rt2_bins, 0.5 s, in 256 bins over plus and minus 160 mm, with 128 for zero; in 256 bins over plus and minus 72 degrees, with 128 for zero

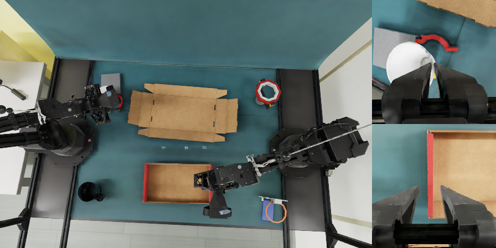R -144 -126 98, -11 1 -99, -3 100 1, 29. L 156 307 85, 41 -21 -89, -89 -32 -33, 2. Camera -151 -23 1026, 24 1 -97, 5 -100 0

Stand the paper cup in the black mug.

0 128 128 128 128 128 128 138 128 128 151 128 129 128 255
